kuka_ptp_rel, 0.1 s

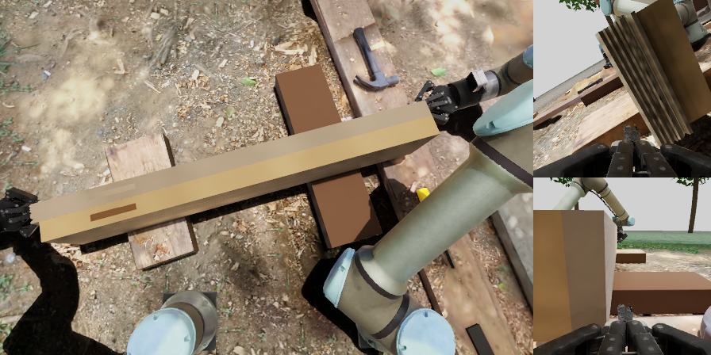R joints 49 -40 71 -44 -57 8, 535 -341 100, -25 95 -17, 97 25 0, 1. L joints 147 -48 88 -55 -138 19, 289 581 103, 26 -95 -18, -86 -14 -49, 0. Camera 168 47 858, 24 0 -97, -1 -100 0

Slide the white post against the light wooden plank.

R: PTP_REL {A1 -0.72, A2 -1.42, A3 -0.01, A4 -0.25, A5 -1.17, A6 0.82}
R: GRIP(40.0)
L: PTP_REL {A1 1.03, A2 -1.54, A3 0.02, A4 -0.22, A5 0.99, A6 -4.90}
L: GRIP(40.4)
